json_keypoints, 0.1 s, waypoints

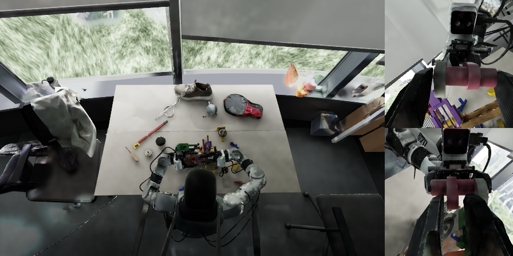R 230 -12 199, -23 97 0, 75 18 64, 19. L 224 17 205, 6 -98 20, -75 -18 -63, 56. Camera -92 37 1154, 46 1 -89, 7 -100 2
{"right": {"points": [258.1, -128.5, 199.1, 215.6, -15.2, 186.7, 245.0, -8.3, 211.8]}, "left": {"points": [216.5, 134.8, 181.3, 195.7, 10.7, 181.3, 252.6, 24.2, 229.4]}}

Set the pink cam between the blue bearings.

{"right": {"points": [257.3, -128.1, 197.7, 214.5, -14.9, 185.7, 244.0, -7.9, 210.6]}, "left": {"points": [216.2, 135.0, 182.8, 211.0, 14.4, 194.6, 237.3, 20.5, 216.6]}}
